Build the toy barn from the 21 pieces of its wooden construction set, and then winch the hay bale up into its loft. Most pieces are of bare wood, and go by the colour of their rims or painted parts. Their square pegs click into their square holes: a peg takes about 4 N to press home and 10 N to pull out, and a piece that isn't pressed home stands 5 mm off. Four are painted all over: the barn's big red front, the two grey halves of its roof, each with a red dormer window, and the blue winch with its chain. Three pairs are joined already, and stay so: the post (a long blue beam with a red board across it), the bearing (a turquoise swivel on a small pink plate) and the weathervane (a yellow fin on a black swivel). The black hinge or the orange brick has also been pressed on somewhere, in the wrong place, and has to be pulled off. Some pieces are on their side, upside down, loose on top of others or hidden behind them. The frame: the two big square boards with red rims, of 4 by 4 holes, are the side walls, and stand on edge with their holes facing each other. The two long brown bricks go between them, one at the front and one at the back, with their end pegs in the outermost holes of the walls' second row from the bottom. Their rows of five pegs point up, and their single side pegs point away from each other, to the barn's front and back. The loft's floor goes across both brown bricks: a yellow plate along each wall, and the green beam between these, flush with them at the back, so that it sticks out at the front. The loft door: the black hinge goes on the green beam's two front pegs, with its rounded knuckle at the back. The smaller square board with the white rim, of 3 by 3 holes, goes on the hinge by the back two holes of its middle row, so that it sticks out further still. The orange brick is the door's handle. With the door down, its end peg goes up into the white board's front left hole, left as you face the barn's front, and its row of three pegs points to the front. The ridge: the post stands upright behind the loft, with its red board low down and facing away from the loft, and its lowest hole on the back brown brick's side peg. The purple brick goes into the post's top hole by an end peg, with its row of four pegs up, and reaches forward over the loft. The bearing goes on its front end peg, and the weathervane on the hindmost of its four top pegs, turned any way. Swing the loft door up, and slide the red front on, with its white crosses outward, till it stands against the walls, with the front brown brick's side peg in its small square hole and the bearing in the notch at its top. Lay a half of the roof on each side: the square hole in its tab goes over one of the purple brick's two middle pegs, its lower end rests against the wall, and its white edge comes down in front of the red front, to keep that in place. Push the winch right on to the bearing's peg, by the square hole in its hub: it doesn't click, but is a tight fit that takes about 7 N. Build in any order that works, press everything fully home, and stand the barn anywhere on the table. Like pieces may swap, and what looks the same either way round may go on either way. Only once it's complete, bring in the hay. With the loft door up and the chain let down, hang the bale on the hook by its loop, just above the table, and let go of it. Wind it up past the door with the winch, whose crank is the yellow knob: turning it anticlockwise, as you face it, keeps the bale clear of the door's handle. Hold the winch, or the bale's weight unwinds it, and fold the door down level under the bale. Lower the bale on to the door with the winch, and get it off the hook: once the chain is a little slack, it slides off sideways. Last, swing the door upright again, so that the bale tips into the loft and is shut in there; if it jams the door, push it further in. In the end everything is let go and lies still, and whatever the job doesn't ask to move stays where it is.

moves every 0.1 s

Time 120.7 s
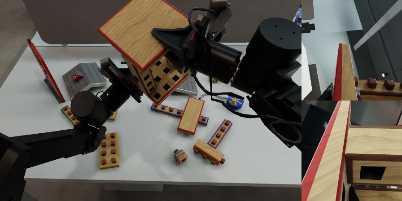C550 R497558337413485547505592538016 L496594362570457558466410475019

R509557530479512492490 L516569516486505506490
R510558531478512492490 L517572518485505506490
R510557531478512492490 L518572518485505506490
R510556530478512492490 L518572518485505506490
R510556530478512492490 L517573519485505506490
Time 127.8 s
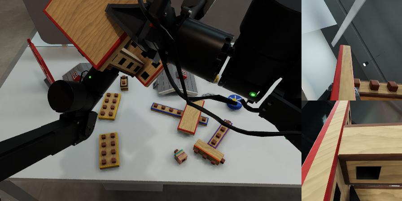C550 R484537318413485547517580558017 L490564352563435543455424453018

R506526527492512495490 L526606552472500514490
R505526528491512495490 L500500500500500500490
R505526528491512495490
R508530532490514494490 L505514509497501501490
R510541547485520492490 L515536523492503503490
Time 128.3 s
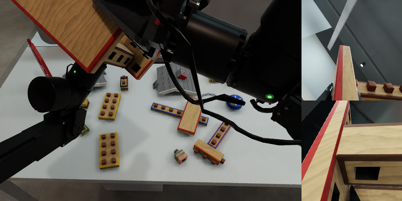C550 R483529309409476534506573568018 L485553346559431541456429445020

R512549559481524491490 L523550531490506504490
R512550560481525491490 L524551533489506504490
R512550560481525491490 L524551533490506504490
R512550560481525491490 L525552534489506504490
R512550560481525491490 L525553535489506504490
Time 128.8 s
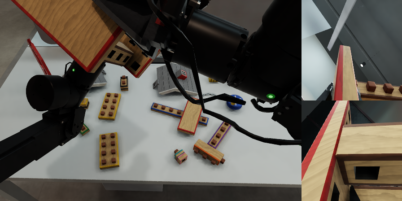C550 R483528309409475534506573568018 L485551346559430541456430444020

R512551560480525491490 L525554536489506504490
R512552560480525491490 L525555536489506503490
R511552561480525490490 L525556537488506503490
R511552561480525490490 L525556538488506503490
R511552560480525491490 L525557538488506504490
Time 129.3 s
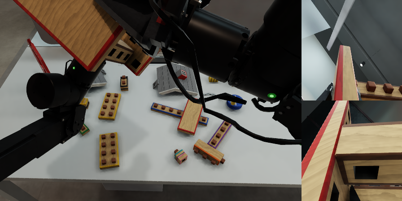C550 R484528309409475534506573569018 L485551346559430540456431443020

R511552560480525491490 L525557538488506504490
R511552560480525491490 L525558537487506503490
R511552560479525490490 L525558537487506503490
R511552560479525490490 L525558537487506503490
R511553560479525490490 L525559537487506504490
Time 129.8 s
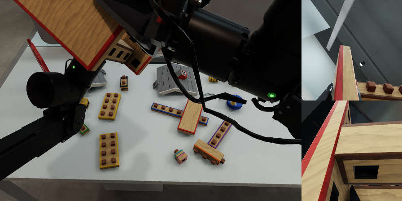C550 R484528309409475534506573569018 L485550346559430540456431442020

R511553560480525491490 L525559537487506504490
R511552560480525491490 L525559537487506504490
R511552560480525491490 L525558537487506504490
R511552560479525490490 L525558537487506503490
R511552560479525490490 L525559537487506503490
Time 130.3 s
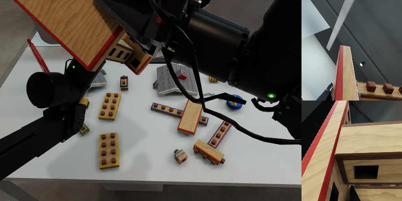C550 R483528309409475534506573569018 L485550346559430540456431442020

R511552560480525491490 L525559537487506504490
R511553560480525491490 L526559536487506504490
R511552560480525491490 L525559536487506504490
R511552560479525490490 L525559537487506504490
R511552560479525490490 L525559537487506504490
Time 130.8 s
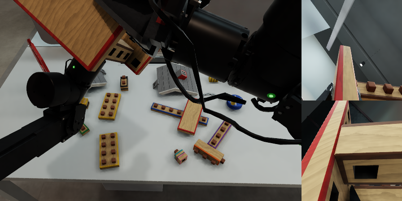C550 R483528309409475534506573569018 L485550346559430540456431442020

R511552560480525491490 L526559536487507504490
R511552559480524491490 L526559536487506504490
R511552559480525491490 L526559536487506504490
R511552560480525491490 L525559536487506504490
R511552560480525490490 L525559536487506504490
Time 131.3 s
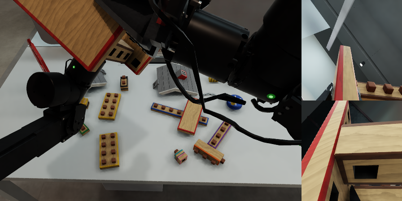C550 R484528309409475534506572569018 L485550346559430540456431442020

R511552560479525490490 L523562533487504505490
R511552560479524490490 L518569524486500507490
R511552560480525491490 L513577516485496509490
R513549560482526491490 L515575515487496511490
R516545564484529491490 L524567521489501510490
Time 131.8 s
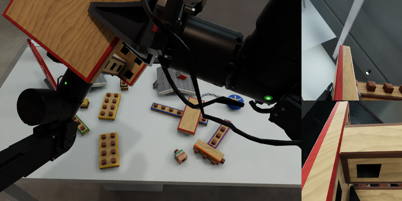C550 R482531307407478530504575566017 L479555343554432549462428442020

R517543566485530491490 L531562525490505510490
R517542566485530492490 L533561526491507510490
R517543567485530492490 L533561526491507510490
R517543567485530492490 L533561526490508510490
R517542566485530492490 L533561526490508510490
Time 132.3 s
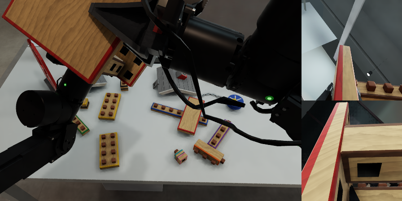C550 R482531307407478530504575566017 L479555343553432550463428441020

R517542567485530492490 L533561526490508510490
R516543567485530492490 L533561526490508510490
R517543566485530492490 L533561526490508510490
R517542566485530492490 L539580537485507514490
R517542567485530492490 L548616554474507520490
R516542567485530492490 L548614552474507520490
R515540563486529492490 L544607547476507519490
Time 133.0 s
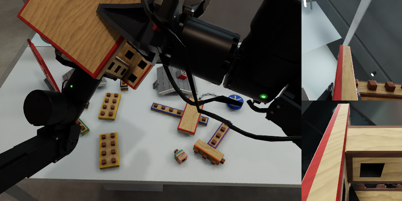C550 R483534312409481537509578562016 L481560346555436553465424445019

R512536551488524493490 L539595541479507516490
R512535548488522493490 L538592539480507516490
R512535548488522493490 L538592539480507516490
R512535548488522493490 L538592539480507516490
R512535548489522493490 L538592539480507516490
R512535548489522493490 L538592539480507516490
R512535548489522493490 L537592539480506516490
R511535548488522493490 L537592539480506516490
R511535548488522493490 L537592539480507515490
R511535548488522493490 L537592539480507515490
R512535548489522493490 L537592539480506516490
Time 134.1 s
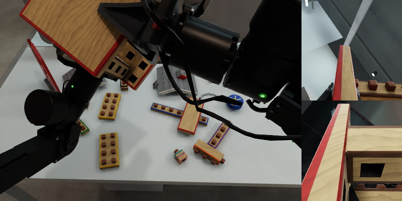C550 R483534312409481538509578561016 L481561346556436553466424445019

R512535548489522493490 L537592539480506516490
R512535548489522493490 L537592539480506515490
R511535548488522493490 L537592539480507515490
R511535548488522493490 L537592539480507515490
R512535548489522493490 L537592539480506516490
R511535548489522493490 L537592539480506515490
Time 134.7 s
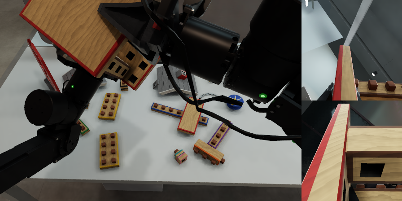C550 R483534312409481538509578561016 L482561346556436553466424445019

R511535548489522493490 L537592539480506515490
R511535548489522493490 L537592539480506515490
R511535548489522493490 L537592539480506515490
R511535548489522493490 L537592539480506515490
R511535548489522493490 L537592539480506515490
R511535548489522493490 L537592539480506515490
R511535548489522493490 L537592539480506515490
R511535548489522493490 L537592539480506515490
R511535548489522493490 L537592539480506515490
R511535548489522493490 L537592539480506515490
R511535548489522493490 L537592539480506515490
R511535548489522493490 L537592539480506515490
R511535548489522493490 L537592539480506515490
R511535548489522493490 L537592539480506515490
R511535548489522493490 L537592539480506515490
R511535548489522493490 L537592539480506515490
R511535548489522493490 L537591539480506515490
R511535548489522493490 L537592539480506515490
R511535548489522493490 L537592539480506515490
R511535548489522493490 L537592539480506515490
R511535547489522493490 L541612547475506519490
R511535548489522493490 L541612547475506519490
R511534546489521493490 L540609545475506518490
R511531542490519494490 L537604542476506517490
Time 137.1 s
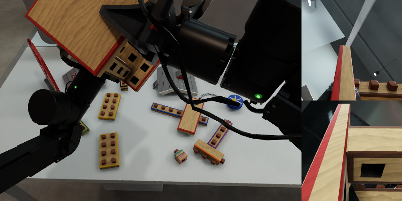C550 R483535314410483541512579560016 L483563347557438554467422446018

R511530541490519494490 L537602542477506517490
R511530541490519494490 L537602541477506517490
R511530541490519494490 L537602541477506517490
R511530541491519494490 L537602541477506517490
R511530541491519494490 L536602541477506517490
R511530541490519494490 L536602542477506517490
R511530541490519494490 L542626551470507520490
R511530541491519494490 L542626551470507520490
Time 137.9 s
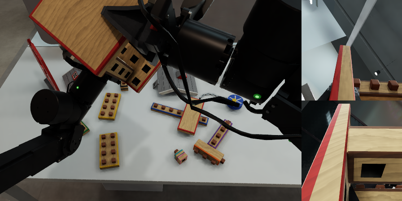C550 R483537316411485544515580558016 L484566348559440554467421448018

R510528538491517494490 L538620548471506519490
R508523532493514495490 L533611544473504517490
R508523531493514495490 L533610543474504517490
R508523531493514496490 L533609543474504517490
R508523531493514496490 L532609543474504517490
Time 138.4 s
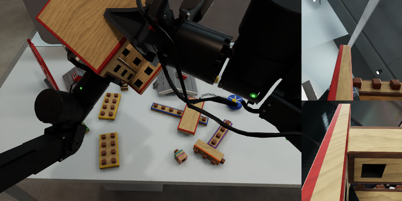C550 R484538317412486545516581556016 L485567349560442554468420450017

R508523531493514495490 L533610543474504517490
R508523531493514495490 L533610543474504517490
R508523531493514496490 L532609543474504517490
R508523531493514496490 L532609543474504517490
R508523531493514495490 L533609543474504517490
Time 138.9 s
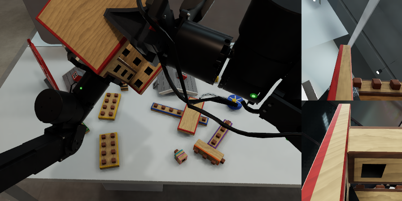C550 R484538317412486545516581556016 L485567349560442554468420450017

R508523531493514495490 L532609543474504517490
R508523531493514496490 L532609543474504517490
R508523531494514496490 L533610543474504517490
R508523531493514496490 L532609543474504517490
R508522531493514495490 L532609543474504517490
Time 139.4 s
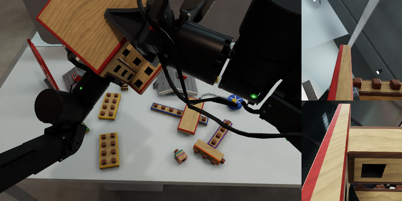C550 R484538317412486545516581556016 L485567349560442554468420450017

R508522531493514495490 L532609544474504517490
R509522531494514496490 L532609543474504517490
R508523531494514496490 L532609543474504517490
R508523531493514495490 L532609544474504517490
R508522531493514495490 L532609544474503517490
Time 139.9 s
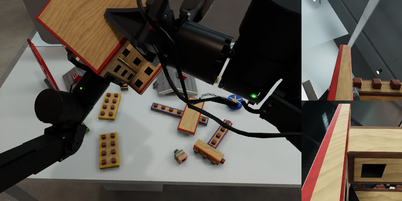C550 R484538317412486545516581556016 L485567349561442554468420450017

R508522531494514496490 L532609543474504517490
R508523531494514496490 L532609544474504517490
R508523531493514496490 L532609543474504517490
R508522531493514496490 L532609543474503517490
R508522531493514495490 L532609544474503516490
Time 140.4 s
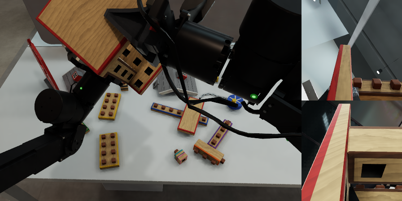C550 R484538317412486545516581556016 L485568349561442554468420450017

R508522531493514495490 L532609544474503516490
R509522531494514496490 L532609543474504517490
R509523531494514496490 L532609543474504517490
R508523531493514496490 L532609543474504517490
R508522531493514495490 L532609544474503516490
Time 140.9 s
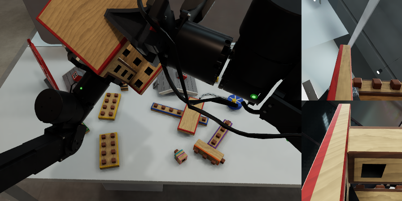C550 R484538317412486545516581556016 L485568349561442554468420450017

R508522531493514495490 L532609544474503516490
R508522531494514496490 L532609543474503516490
R508523531494514496490 L532609543474504517490
R508523531493514495490 L532609544474504517490
R508521531493514496490 L532609544474503516490
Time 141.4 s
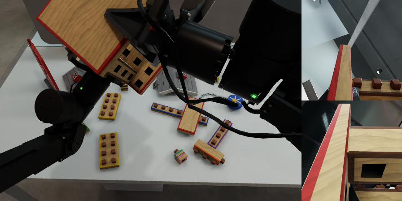C550 R484538317412486545516581556016 L485568349561442554468420450017

R508522531494514496490 L532609544474503517490
R508522531494514496490 L532609544474503517490
R508522531494514496490 L541655558461504523490
R509522531494514496490 L545681564455505526490
R507519527494512496490 L540672559457504525490
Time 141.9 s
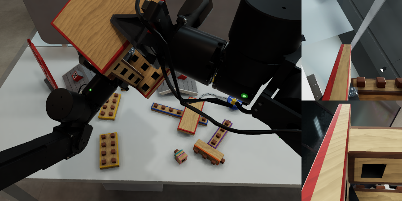C550 R485544323415492553524584550016 L490576352566448555470416455016

R505507514498507498490 L528651550461501522490
R503499507501504500490 L524641546463499520490
R503500508501504500490 L524641546463499520490
R503499507501504500490 L523641546463499521490
R503499506501504500490 L523641546463499521490
R503500507501504500490 L523642546463499521490
R503500507501504500490 L523641546463499521490
R503499507501504500490 L523641546463499521490
R502499505500502500540 L523642546463499521490
R501499502500501501540 L523641546463499521490
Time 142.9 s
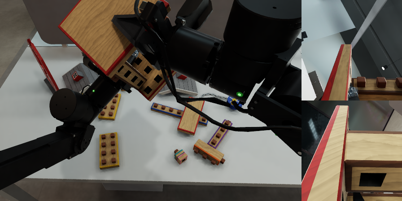C550 R485546325417495556527584548034 L493578351569450552471415456016

R511499492499500501536 L521641548463498520490
R524493482500499503515 L513634552463495517490
R533491477501499503500 L511618546466496515490
R535488474502498504500 L508598539471496512490
R533481471504497505500 L506590535472496510490
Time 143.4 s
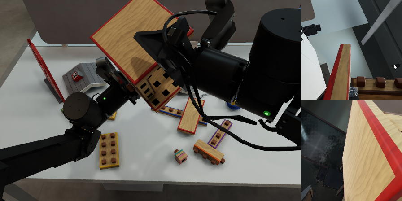C550 R496554322420504559534585541061 L497592355573461555478409465016

R533482477508497503500 L503582533474495509490
R535487484511499500500 L502579532475495509490
R534495491511500497500 L503577531477495509490
R528513503507502492500 L510555514485501507490
R525521509506503490500 L512528502494505504490
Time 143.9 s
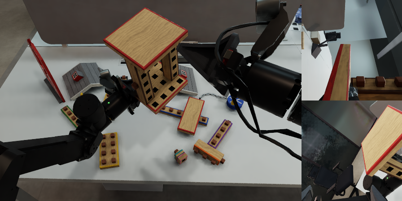C550 R511556319421503561542576550061 L495610364570479568486402484015

R524520509507503489500 L509512498498505502490
R525518507507503490500 L505507499
R526519506507503490500 L502504501
R526520506506502489500 L501502501
R516510502504501493500 L500501501
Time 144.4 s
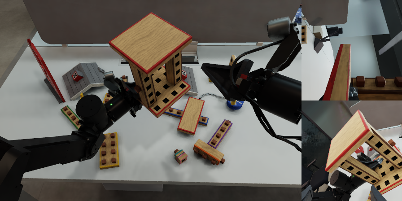C550 R523569325427514567559563551061 L497612364573481566487402486015

R516511500504500494500
R522515501505501493500
R526519503506502491500
R515510500504501494500
R515510498504500494500
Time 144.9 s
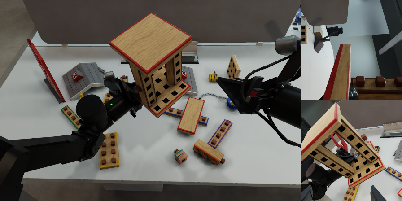C550 R533578326432520570568552552061 L497613364573481566487402486015

R522515498504501493500
R527521498504502491500
R516512497503500494500
R515511496504499494500
R520516495504500493500
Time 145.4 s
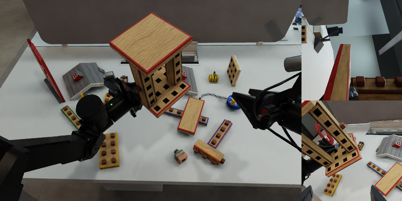C550 R544588326437526573576540551061 L497613364573481566487402486015

R525521495504501492500
R514511495503500495500
R513511493504499495500
R519516492504500494500
R524521491504501493500
